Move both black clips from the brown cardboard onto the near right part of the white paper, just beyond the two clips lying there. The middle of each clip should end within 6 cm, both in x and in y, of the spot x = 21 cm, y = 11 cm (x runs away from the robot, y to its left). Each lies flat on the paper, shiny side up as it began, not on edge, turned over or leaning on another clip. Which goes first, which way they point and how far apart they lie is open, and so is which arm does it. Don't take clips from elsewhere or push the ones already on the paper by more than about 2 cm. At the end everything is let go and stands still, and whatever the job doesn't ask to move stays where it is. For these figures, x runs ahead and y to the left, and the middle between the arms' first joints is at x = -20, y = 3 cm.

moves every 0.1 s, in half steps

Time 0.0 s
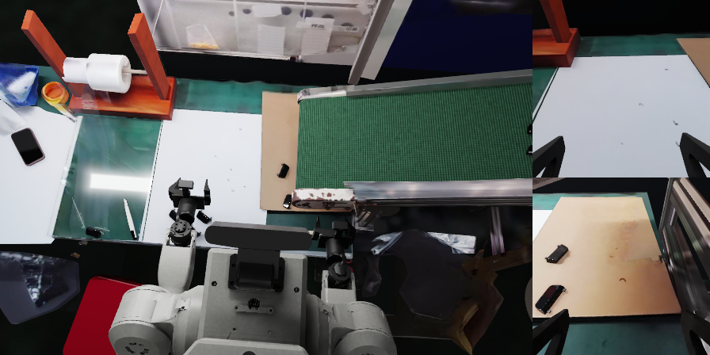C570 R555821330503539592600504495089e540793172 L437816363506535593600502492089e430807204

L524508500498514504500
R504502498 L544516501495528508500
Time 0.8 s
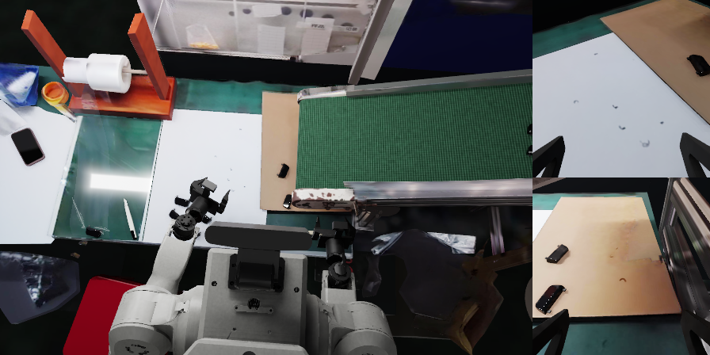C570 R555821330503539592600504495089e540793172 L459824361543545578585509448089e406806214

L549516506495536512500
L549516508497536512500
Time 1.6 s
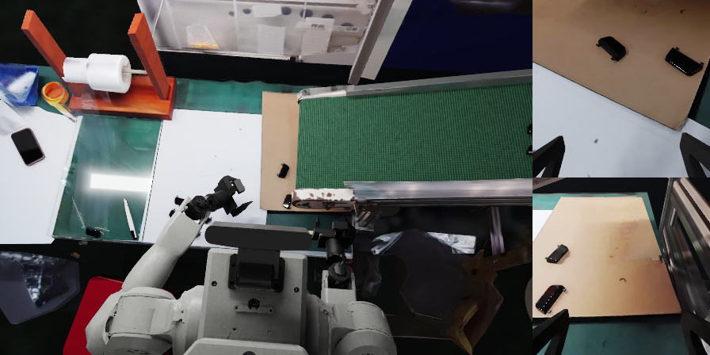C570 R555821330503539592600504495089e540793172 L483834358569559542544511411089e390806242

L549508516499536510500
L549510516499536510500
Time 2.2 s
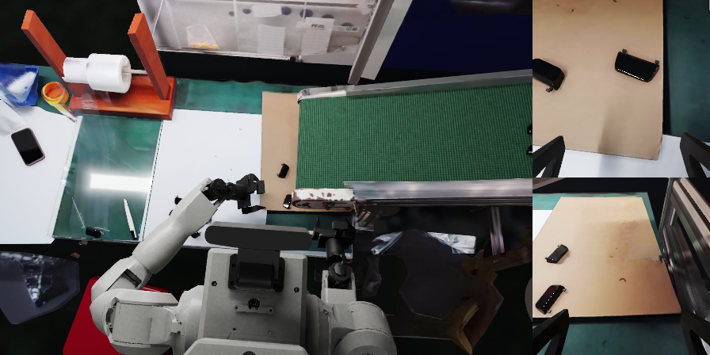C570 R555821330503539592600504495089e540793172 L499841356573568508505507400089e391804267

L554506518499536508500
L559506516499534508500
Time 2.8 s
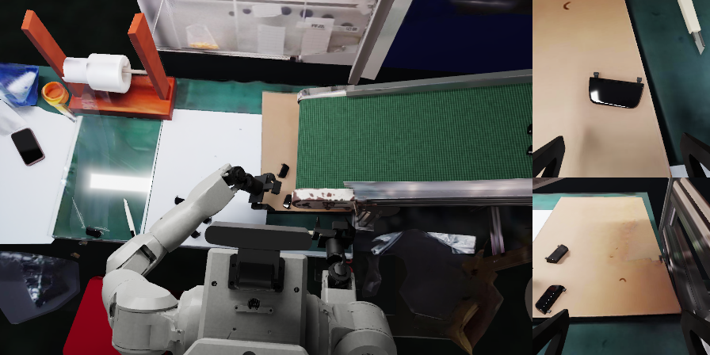C570 R555821330503539592600504495089e540793172 L510846355567573485477502403089e399803284

L529494512502512502500
L523492510502512500500
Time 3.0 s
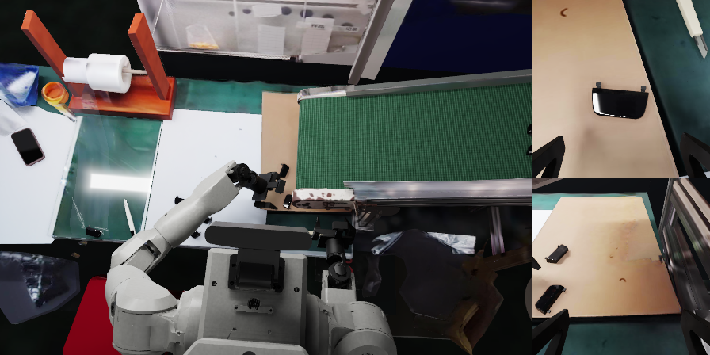C570 R555821330503539592600504495089e540793172 L513846355566573482473502404089e401803287

L520498504500512502500
L518504505498510502500
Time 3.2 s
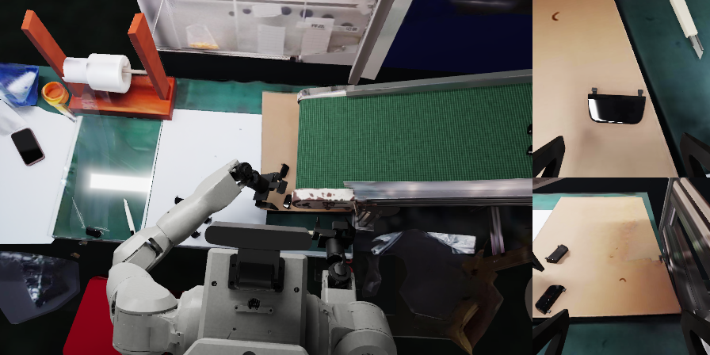C570 R555821330503539592600504495089e540793172 L514846355565573480469501405089e402803288

L521498506500508502500
L521496506500510502500
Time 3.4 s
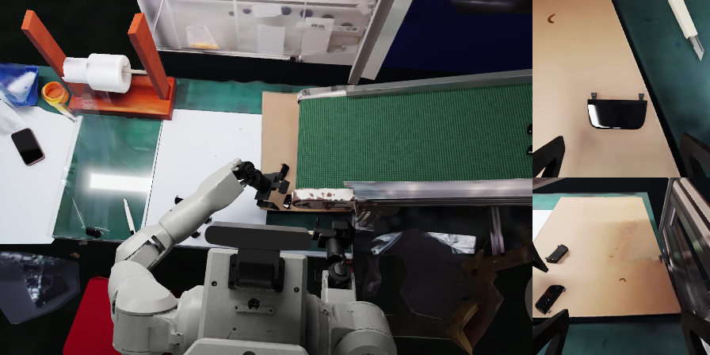C570 R555821330503539592600504495089e540793172 L515847355563574476466500406089e405802290

L520496504500510502500
L519498507502508500500
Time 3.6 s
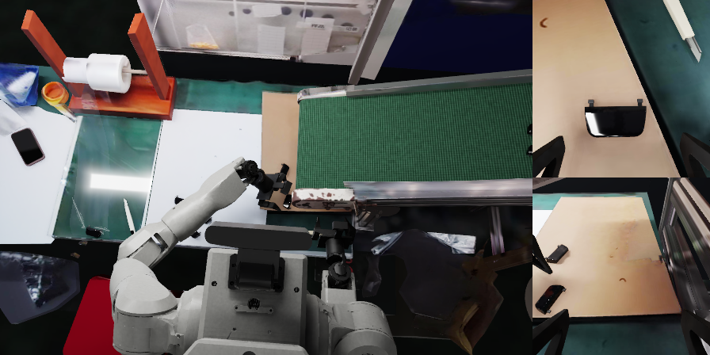C570 R555821330503539592600504495089e540793172 L517847354562574474462499407089e406802292

L513494507
L506496506
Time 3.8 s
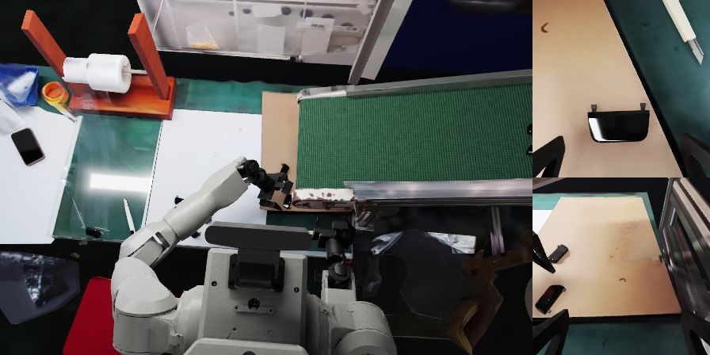C570 R555821330503539592600504495089e540793172 L518847355562574474461500408089e407802293

L502496506
L502496506
L502496506
L502496506
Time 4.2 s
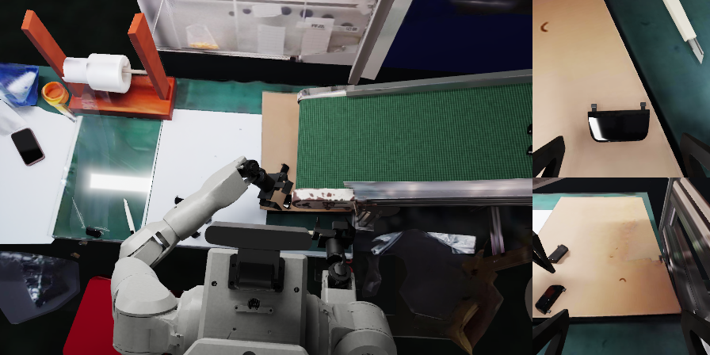C570 R555821330503539592600504495089e540793172 L518847355562574474461500408089e407802293

L502494506
L502496504
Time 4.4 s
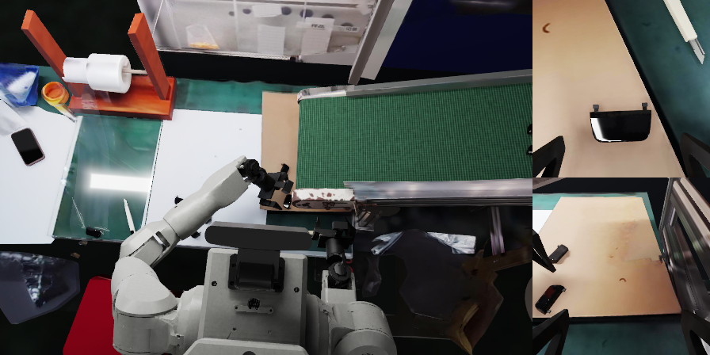C570 R555821330503539592600504495089e540793172 L518847355562574474461500408089e407802293

hold
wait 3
L514506495500496500500
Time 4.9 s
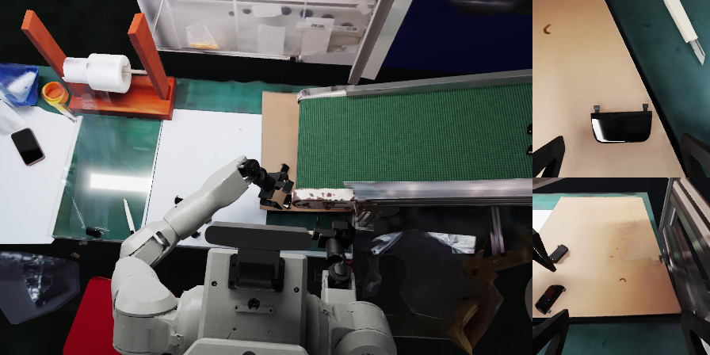C570 R555821330503539592600504495089e540793172 L518847355562574474461500408089e408802293

L529512490500494500500
L529522488
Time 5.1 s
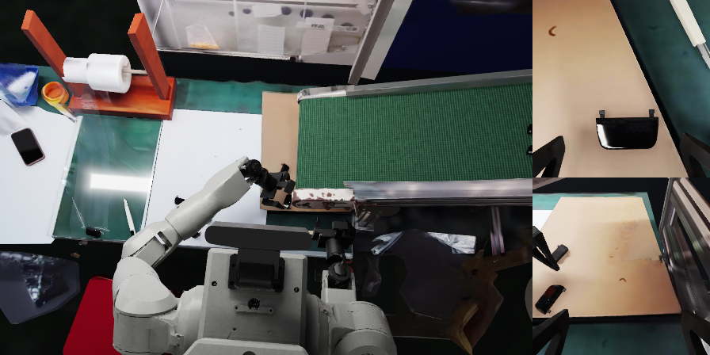C570 R555821330503539592600504495089e540793172 L520847356562574476463501407089e409803293

L523530484498498500500
L507528491498498502494
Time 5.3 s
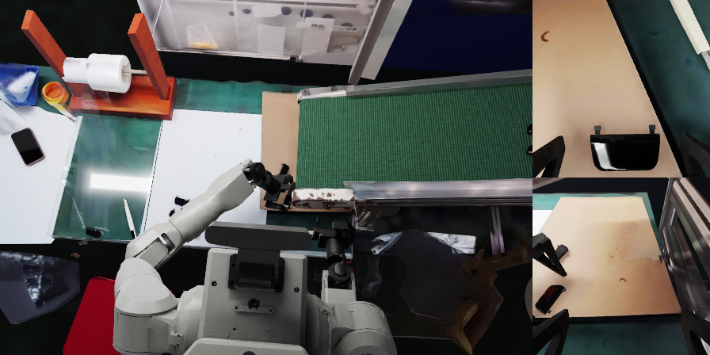C570 R555821330503539592600504495089e540793172 L523850354563574475463500407089e411804292

L502518498498498500494
L500508500500498500488
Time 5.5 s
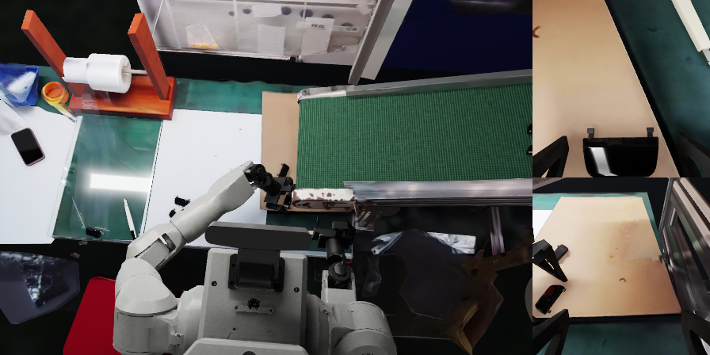C570 R555821330503539592600504495089e540793172 L523852353562574475463499407081e411804292

L498504500500498500488
L498502500500498500488
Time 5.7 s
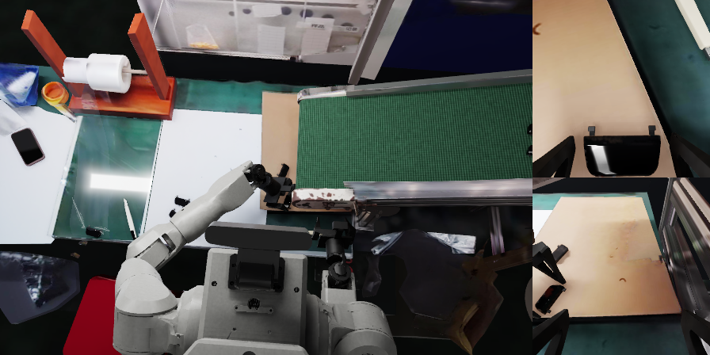C570 R555821330503539592600504495089e540793172 L523852353562574475464499407073e411804292

L498504500500500500488
L500502500500500500488
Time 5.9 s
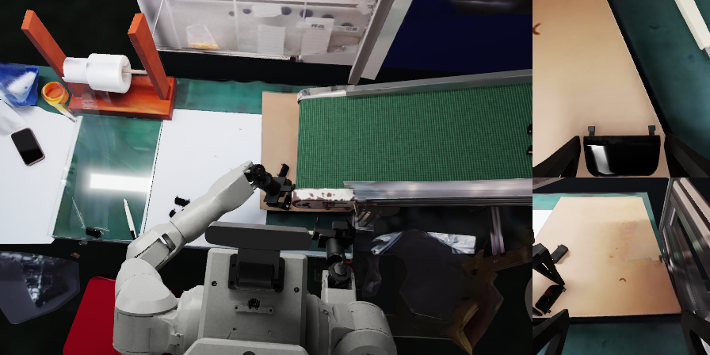C570 R555821330503539592600504495089e540793172 L523852353562574475464499407062e411804292

L500500500500500500488
L500500500500500500488
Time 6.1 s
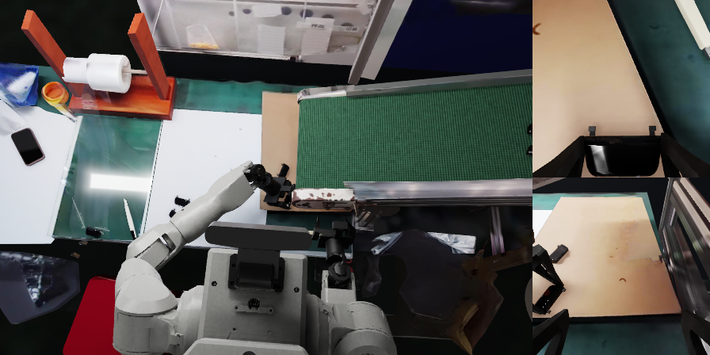C570 R555821330503539592600504495089e540793172 L523852353562574475464499407057e411804292

L500500500500500500488
L500500500500500500494
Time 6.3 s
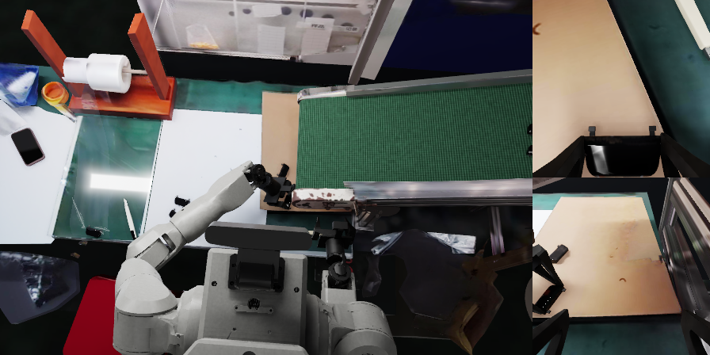C570 R555821330503539592600504495089e540793172 L523852353562574475464499407057e411804292

L500502500500500500494
L500492500500500500494
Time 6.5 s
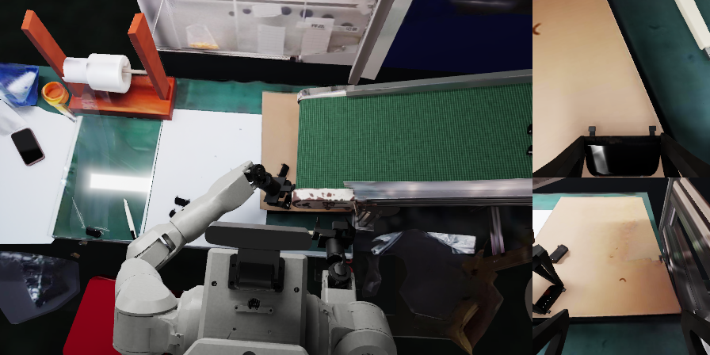C570 R555821330503539592600504495089e540793172 L523852353562574475464499407057e411804292

L498482500500500500504
L490468503
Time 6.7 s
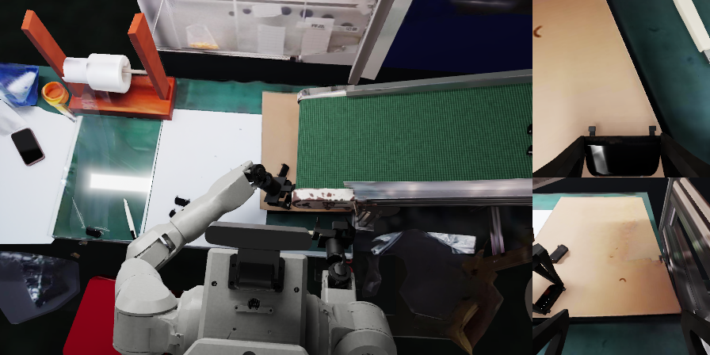C570 R555821330503539592600504495089e540793172 L523851353562574475464499407057e411804292

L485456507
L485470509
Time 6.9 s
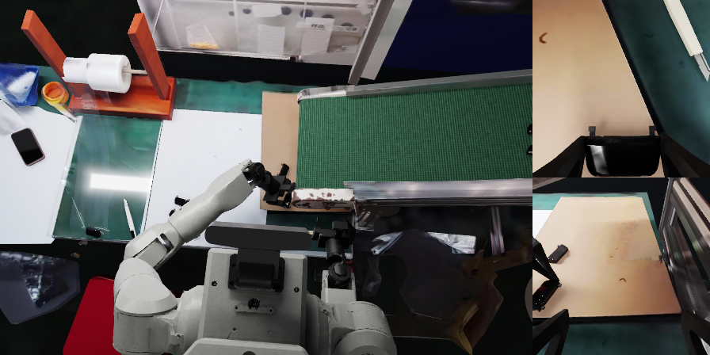C570 R555821330503539592600504495089e540793172 L522847353562574475464500407054e410803292

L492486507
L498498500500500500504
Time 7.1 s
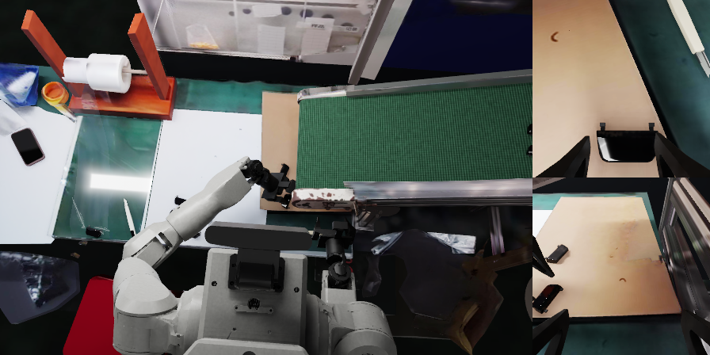C570 R555821330503539592600504495089e540793172 L521846355562574476464500407050e409803293

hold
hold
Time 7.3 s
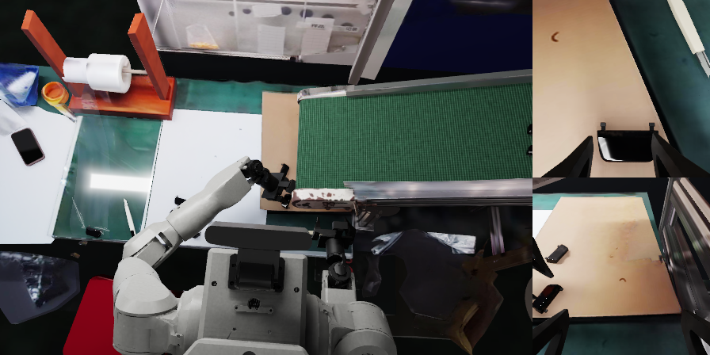C570 R555821330503539592600504495089e540793172 L521846355562574476464500407045e409803293

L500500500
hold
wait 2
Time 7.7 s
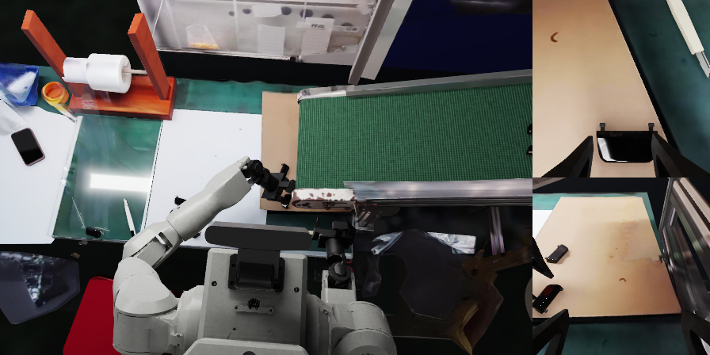C570 R555821330503539592600504495089e540793172 L521846355562574476464500407045e409803293

L500500500500500500540
L500500500500500500540
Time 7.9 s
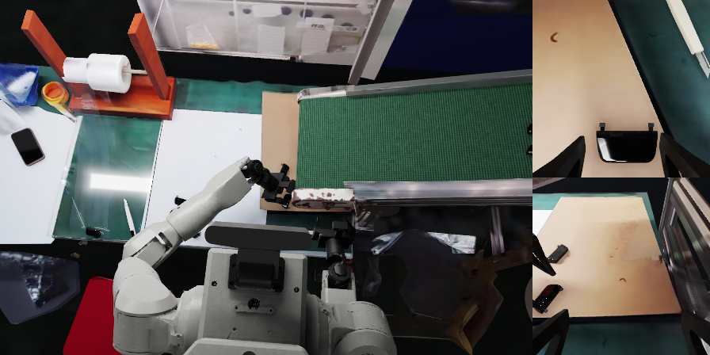C570 R555821330503539592600504495089e540793172 L521846355562574476464500407067e409803293

L500500500500500500527
L500500502500500500507
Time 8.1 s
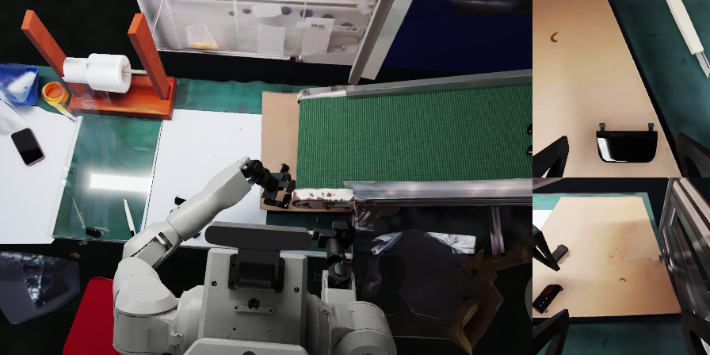C570 R555821330503539592600504495089e540793172 L521846355562574476464500407083e409803293

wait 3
L502510496
L502520494
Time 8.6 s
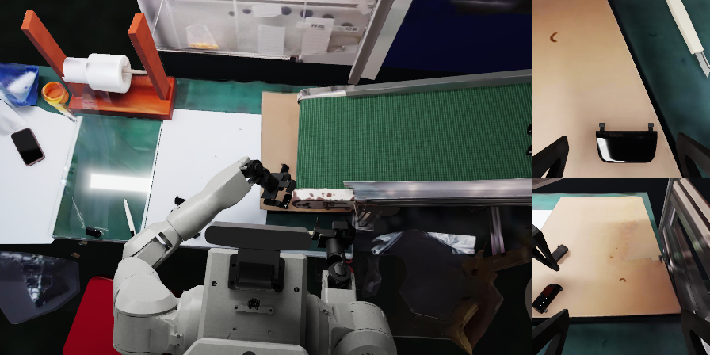C570 R555821330503539592600504495089e540793172 L521846355562574476464500407083e409803292

L502524494
L500524494
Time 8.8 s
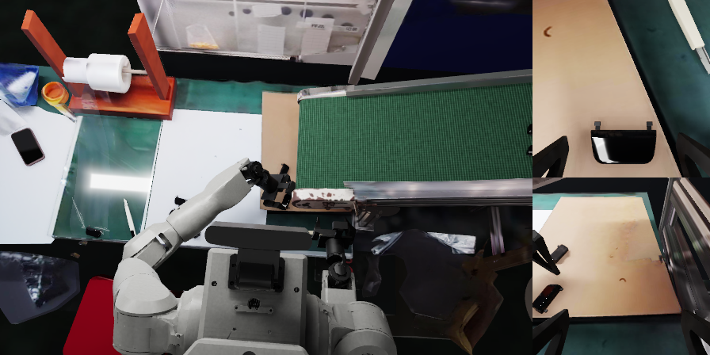C570 R555821330503539592600504495089e540793172 L521849354562574475464499407083e409803292

L502520496
L504516500
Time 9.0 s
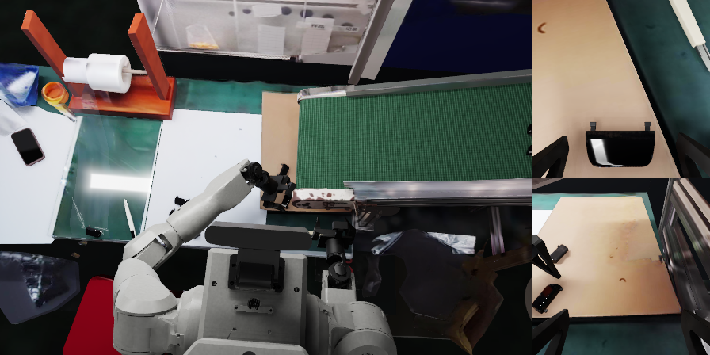C570 R555821330503539592600504495089e540793172 L521850354562574475464499407083e409804291

L504514500
L502512500502500500494
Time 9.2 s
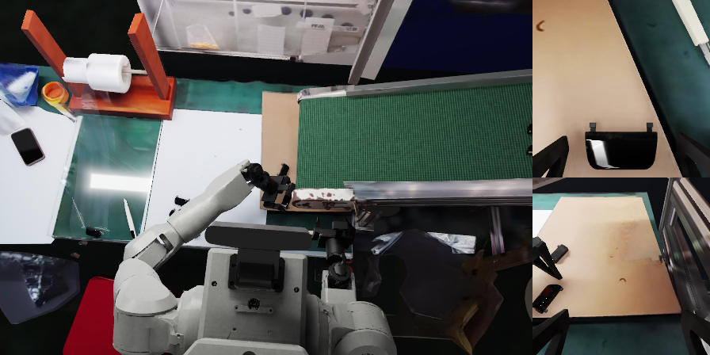C570 R555821330503539592600504495089e540793172 L521851354562574475464499407082e410804291

L502514500502500500494
L500510500500500500488
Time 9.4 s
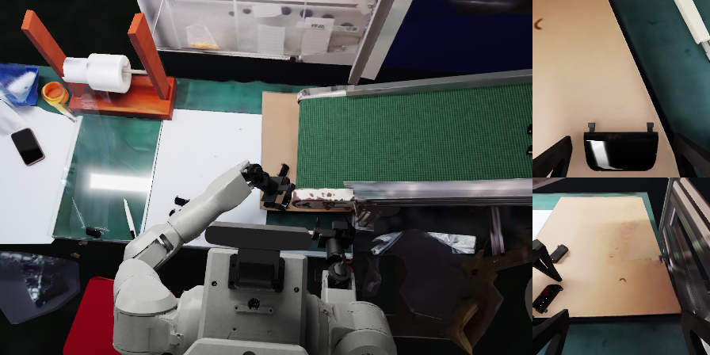C570 R555821330503539592600504495089e540793172 L521852354562574476464500407078e410804291

L502506500500500500488
L502502500500500500488
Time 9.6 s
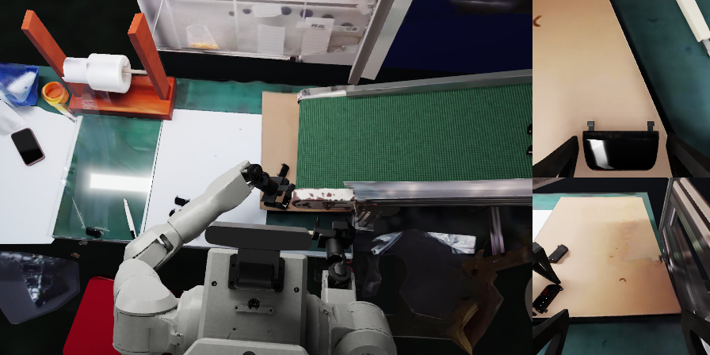C570 R555821330503539592600504495089e540793172 L521852354562574475464499407068e410804291

L502500502500500500488
L502502502500500500488
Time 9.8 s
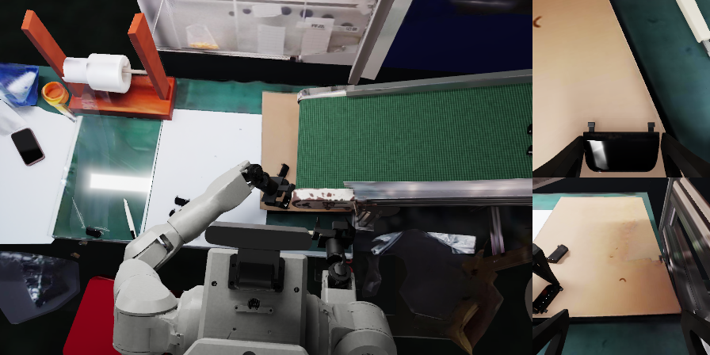C570 R555821330503539592600504495089e540793172 L521852354562574475464499407058e410804291

L502502502502500500488
L502502500502500500488
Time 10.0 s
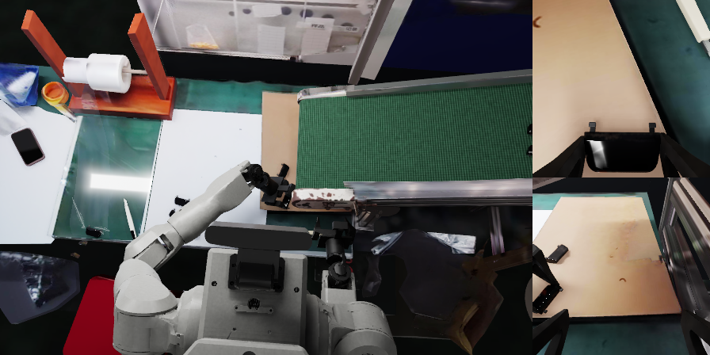C570 R555821330503539592600504495089e540793172 L521852354562574475464499407056e410804291

L500500500500500500494
L500500500500500500494
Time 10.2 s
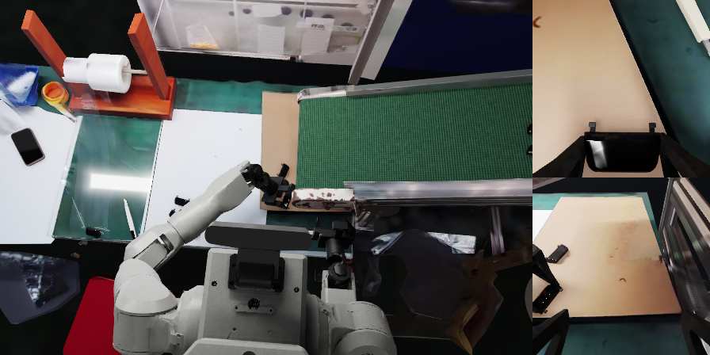C570 R555821330503539592600504495089e540793172 L521852354562574475464499407056e410804291

L500500500500500500494
L500500500500500500504
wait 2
L500492502
L498482502
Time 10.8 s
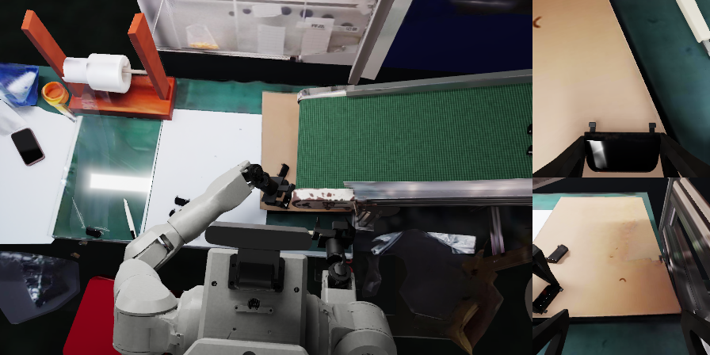C570 R555821330503539592600504495089e540793172 L521852354562574475464499407056e410804291

L492466503
L484454505
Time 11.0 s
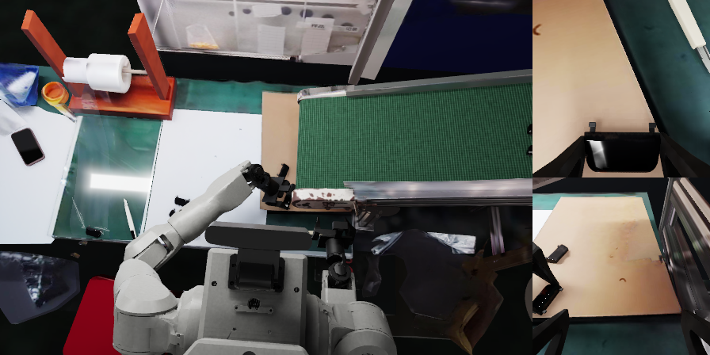C570 R555821330503539592600504495089e540793172 L522850352562574475463499407056e410804291

L486466507
L487486511
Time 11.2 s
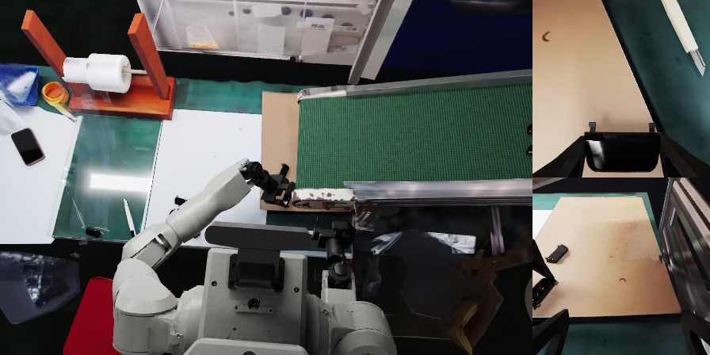C570 R555821330503539592600504495089e540793172 L520846354562574476463500407056e409803292

L494496502
hold
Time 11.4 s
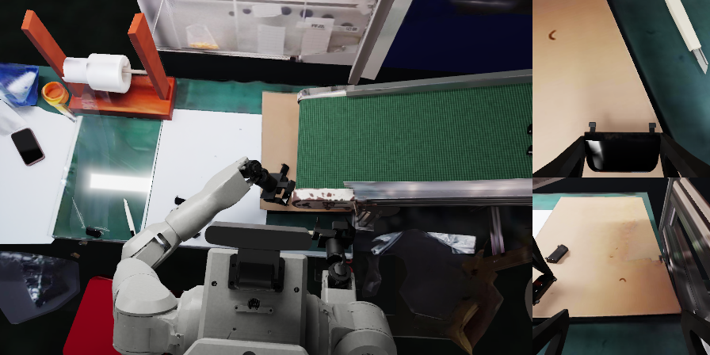C570 R555821330503539592600504495089e540793172 L520846355563574476464501407056e408803292

hold
hold
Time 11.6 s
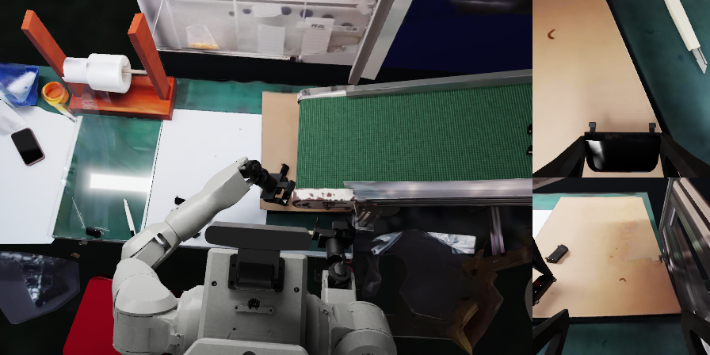C570 R555821330503539592600504495089e540793172 L520846355562574476464500407056e408803292

hold
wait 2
L480496500
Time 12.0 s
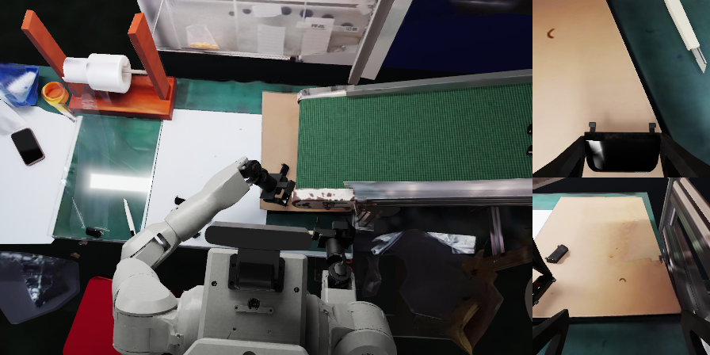C570 R555821330503539592600504495089e540793172 L519846354562574476464500407056e407803292

L458494497
L433494495
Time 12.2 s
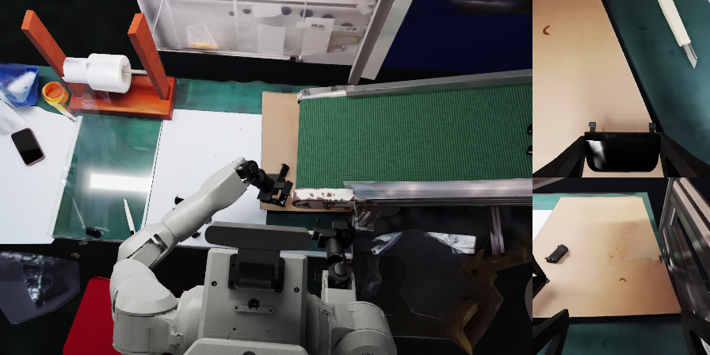C570 R555821330503539592600504495089e540793172 L516845354562574475463499407056e404802291

L419496496
L438498497
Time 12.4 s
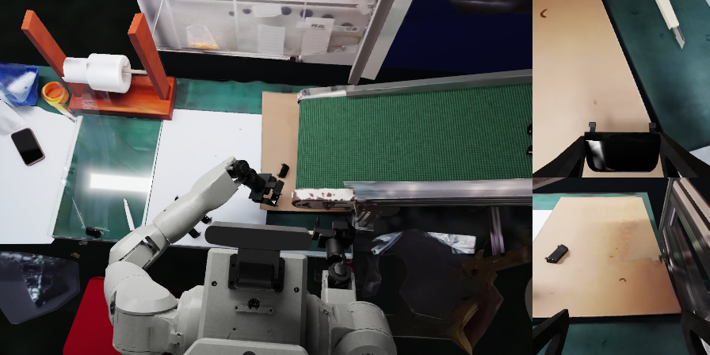C570 R555821330503539592600504495089e540793172 L508844354562575476464499407056e399801289

L441498494
L437496493
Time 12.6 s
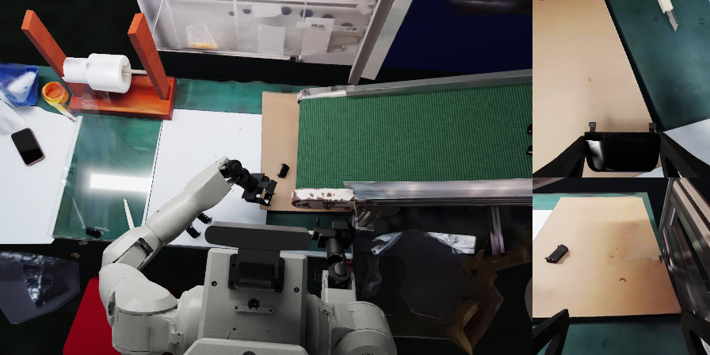C570 R555821330503539592600504495089e540793172 L502844354562575476464499407056e395800287

L429494489
L417502494
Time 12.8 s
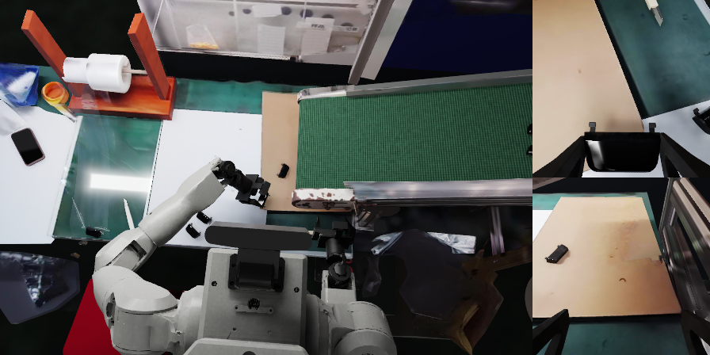C570 R555821330503539592600504495089e540793172 L496843352563574475463500407056e390798285

L415504496
L417506492
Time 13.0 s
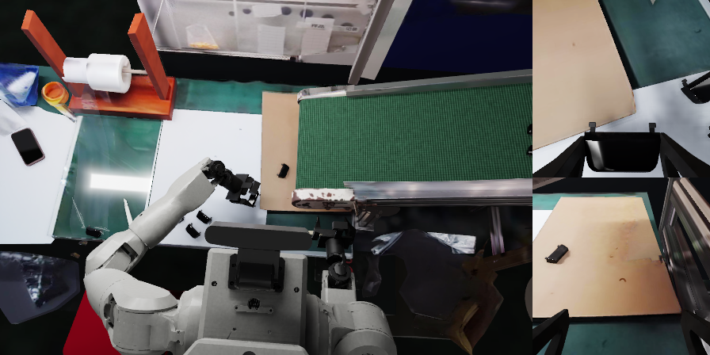C570 R555821330503539592600504495089e540793172 L488844353562574476464500407056e385796283

L451504492
L455512493
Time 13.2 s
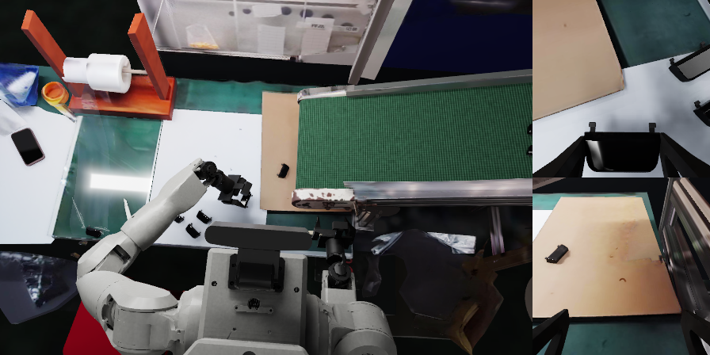C570 R555821330503539592600504495089e540793172 L482844352562575476464499407056e381795281

L456516495
L453518494
